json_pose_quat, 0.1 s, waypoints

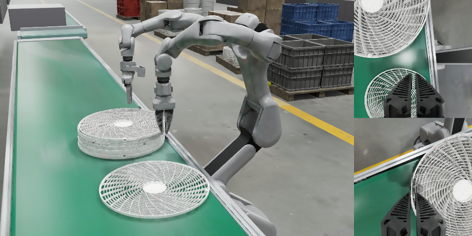R 461 -504 162, 0 0 -100, 38 92 0, 15. L 423 13 166, -1 0 -100, -99 14 1, 13. Camera 972 1684 873, -32 -88 -34, -94 34 0
{"right": {"position": [0.461, -0.504, 0.162], "rotation": [0.001, 0.194, 0.981, 0.002], "gripper": 0.015}, "left": {"position": [0.423, 0.013, 0.166], "rotation": [0.002, 0.657, -0.754, -0.002], "gripper": 0.013}}

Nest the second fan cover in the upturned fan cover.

{"right": {"position": [0.461, -0.503, 0.162], "rotation": [0.001, 0.194, 0.981, 0.001]}, "left": {"position": [0.433, -0.010, 0.166], "rotation": [0.000, 0.565, -0.825, 0.003]}}
